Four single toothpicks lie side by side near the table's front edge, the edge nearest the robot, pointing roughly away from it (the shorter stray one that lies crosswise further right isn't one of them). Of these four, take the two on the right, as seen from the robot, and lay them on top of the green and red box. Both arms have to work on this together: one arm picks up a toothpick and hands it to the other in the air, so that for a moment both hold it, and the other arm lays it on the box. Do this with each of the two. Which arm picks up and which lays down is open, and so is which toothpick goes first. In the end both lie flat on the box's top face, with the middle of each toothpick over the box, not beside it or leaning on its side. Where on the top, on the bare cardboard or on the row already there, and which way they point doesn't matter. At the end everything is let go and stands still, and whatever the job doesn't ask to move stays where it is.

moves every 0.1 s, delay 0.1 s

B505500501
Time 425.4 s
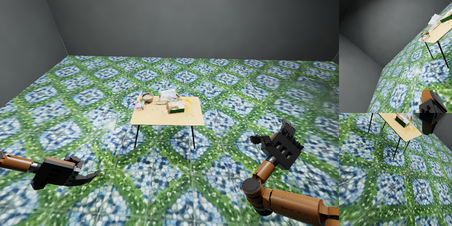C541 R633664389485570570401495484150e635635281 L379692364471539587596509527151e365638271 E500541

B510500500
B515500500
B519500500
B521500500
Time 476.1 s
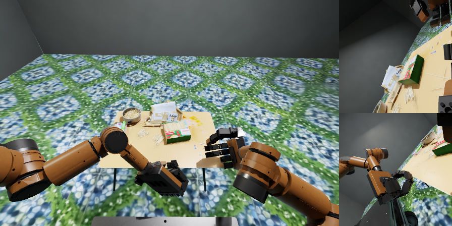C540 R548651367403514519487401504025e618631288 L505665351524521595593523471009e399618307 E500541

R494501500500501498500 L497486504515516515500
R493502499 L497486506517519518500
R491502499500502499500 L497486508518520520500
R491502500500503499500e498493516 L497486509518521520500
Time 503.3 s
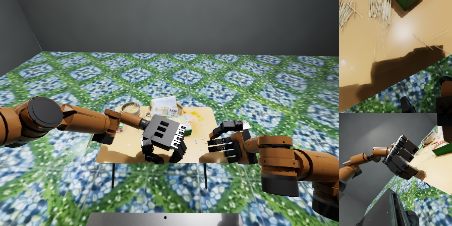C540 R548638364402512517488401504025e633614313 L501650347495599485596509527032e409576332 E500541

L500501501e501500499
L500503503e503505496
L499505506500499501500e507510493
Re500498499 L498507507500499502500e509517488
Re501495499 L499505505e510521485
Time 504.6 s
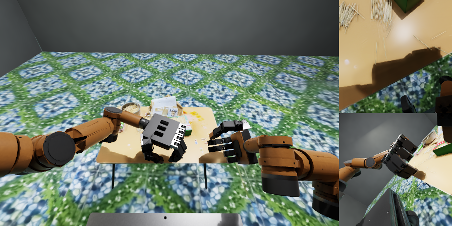C540 R548638364402512517489401504025e633613313 L501648346495599485596509528031e419594317 E500541

hold
hold
hold
hold
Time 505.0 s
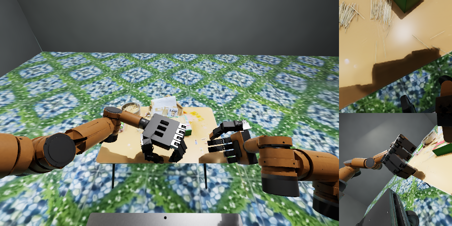C540 R548638364402512517489401504025e633613313 L501648346495599485596509528031e420597314 E500541

hold
L503502500501493499500
L506504499501486499500
L507508497500481500500
L508508498500477500500
L510508497500475500500e481542447
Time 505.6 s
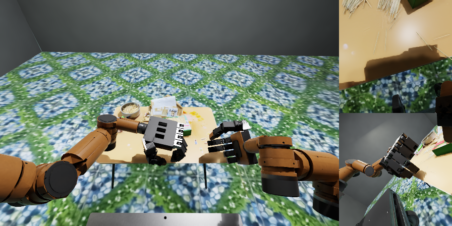C540 R548639364402512517489401504025e633613313 L504649347499599485586509550031e422608298 E500541

L510509497500476500500
L509510498501477500500
L509508499500477500500e478520461
L508507498500480500500e481514471
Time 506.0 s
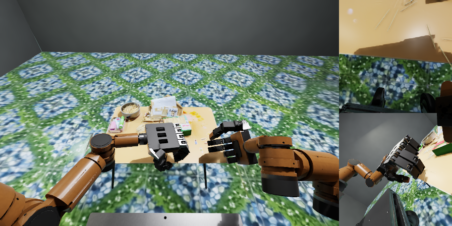C540 R548639364402512517489401504025e633613313 L508652347504599486565508576031e416621279 E500541

L506507499500484500500
L503503499500492500500
L501500498e495502499
Le495502502
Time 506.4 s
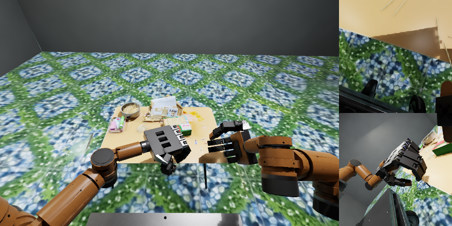C540 R548639364402512517489401504025e633613313 L510655347507599487546508588032e411625269 E500541

hold
hold
hold
L499504499
L498509499
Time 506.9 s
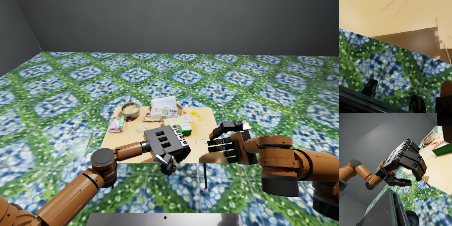C540 R548639364402512517489401504025e633613313 L510655347507599487546508588032e410626270 E500541

L498510498e485505507
L498510498e481506510
L499509499
L500506500
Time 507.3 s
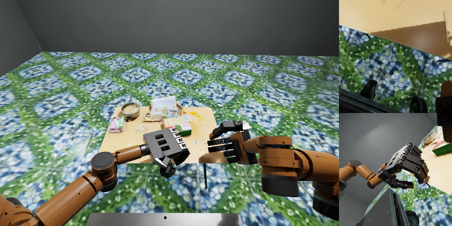C540 R548639364402512517489401504025e633613313 L509659346507599487546508589032e405627272 E500541

L500505500e488502510
L500504500e484503513
L500503499
hold
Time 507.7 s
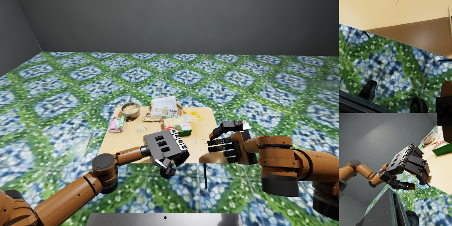C540 R548639364402512517489401504025e633613313 L509661346507599487546508588031e401628275 E500541

hold
hold
L498500499500506500500
L496500498500513500500
L494499500500518500500
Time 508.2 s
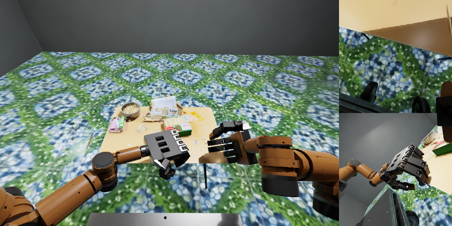C540 R548639364402512517489401504025e633613313 L509661345507599486552508585031e400627279 E500541

L494499500500520500500e491487546
L495499502501519500500e496484543
L495499502501517501500
L497498502500512501500
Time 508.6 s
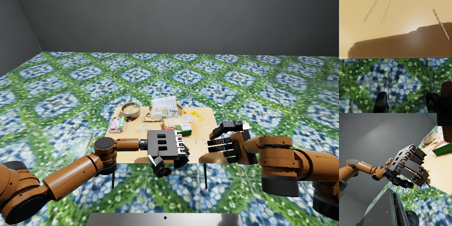C540 R548639364402512517489401504025e633613313 L507662345502599485574508566031e398623295 E500541

L498498502500508500500
L499499501500504500500
hold
hold
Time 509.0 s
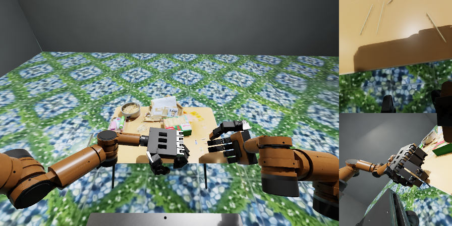C540 R548639364402512517489401504025e633613313 L506661345500599485581508558031e400618302 E500541

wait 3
L500499502
L500499503
L500499503
L500499502
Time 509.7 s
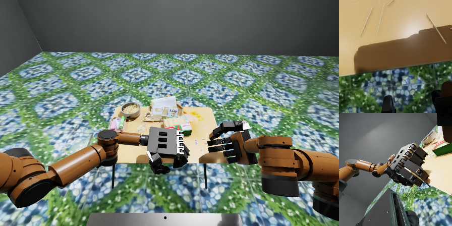C540 R548639364402512517489401504025e633613313 L506661346500599485581509558031e400618302 E500541

hold
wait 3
L500498500
L500496500
L500493500
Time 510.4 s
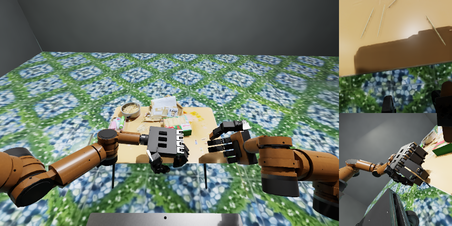C540 R548639364402512517489401504025e633613313 L506660346500599485581509558031e400617303 E500541

L500490500
L500494501
hold
hold
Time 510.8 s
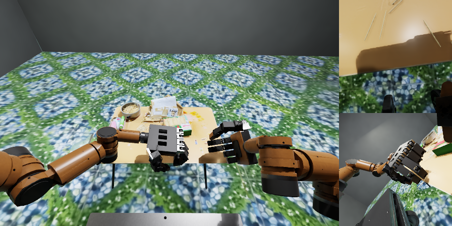C540 R548639364402512517489401504025e633613313 L506658346500599485581509558031e399617303 E500541

hold
L500495500502501500494
L500490500504502501494
L500492499507503502500
L500494499510505502500
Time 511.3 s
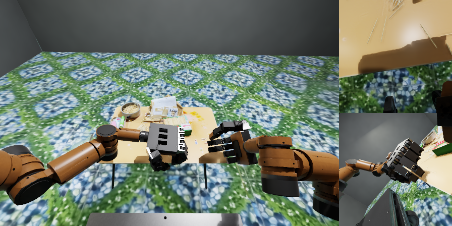C540 R548639364402512517489401504025e633613313 L506656346499599488582507557024e399617304 E500541

L507497495519509504500
L514499490527512506500
L520500485529513507500
L523500484530513508500
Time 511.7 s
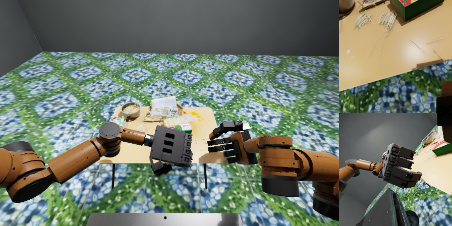C540 R548639364402512517489401504025e633613313 L510655343492597523589497545025e399616305 E500541

L516500488530514507500
L509501493530514507500
L504506498529513507500
L501510501528513507500
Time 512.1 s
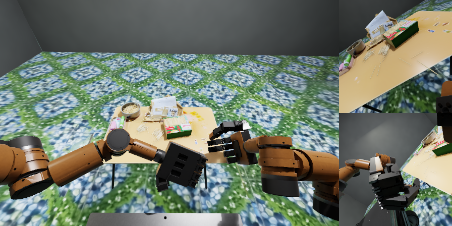C540 R548639364402512517489401504025e633613313 L516656339490579561596492526025e401614305 E500541

L499513501525512506500
L499514502524511506500
L499513501518508505500
L500510501512506503500
